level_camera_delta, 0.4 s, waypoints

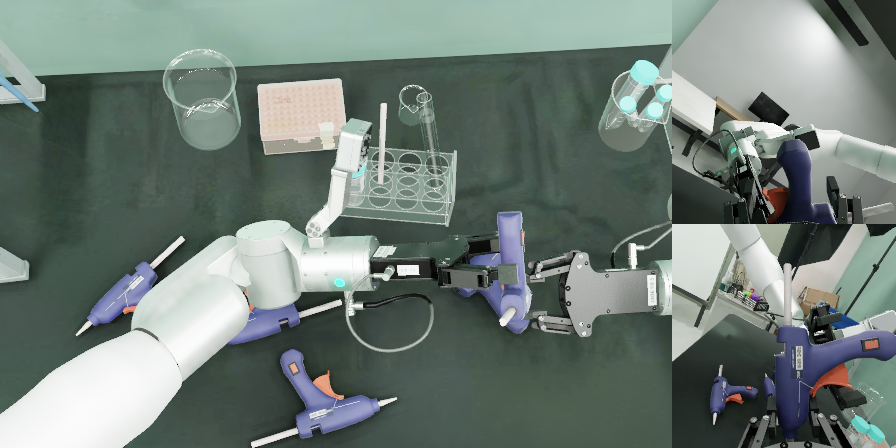R 196 873 342, -100 0 -7, -6 -50 86, 30. L 169 815 360, 96 -28 -10, -27 -68 -68, 69. Camera 1071, 0 90 44, 100 0 0

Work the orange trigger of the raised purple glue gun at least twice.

R500500500500500500470 L499496498500500499451
